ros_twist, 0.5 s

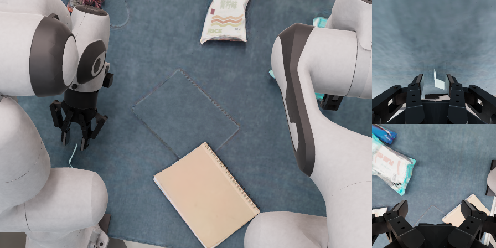R 324 -238 310, 0 -1 -100, -100 -5 0, 85. L 214 281 36, -62 9 -78, -15 -99 0, 36. Camera -195 -54 1358, 35 6 -94, 17 -99 0

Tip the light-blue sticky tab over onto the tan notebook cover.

right_twist: {linear: {x: 0.000, y: 0.000, z: 0.000}, angular: {x: 0.00, y: 0.00, z: 0.00}}
right_gripper: {position: 0.085}
left_twist: {linear: {x: -0.002, y: 0.001, z: -0.003}, angular: {x: 0.00, y: 0.01, z: 0.02}}
left_gripper: {position: 0.036}
